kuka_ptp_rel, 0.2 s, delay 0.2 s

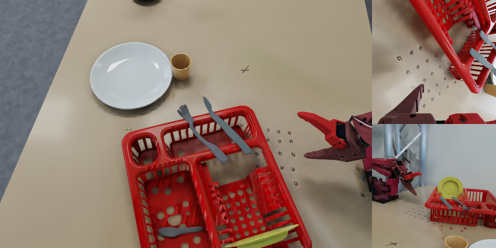R joints -3 -78 80 46 -18, 170 -3 71, 65 0 -76, 72 -33 62, 101. Camera 380 212 568, 3 -45 -89, -100 -7 0

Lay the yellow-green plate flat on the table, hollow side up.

PTP_REL {A1 -5.25, A2 11.21, A3 -10.56, A4 1.20, A5 -11.45}
GRIP(63.4)
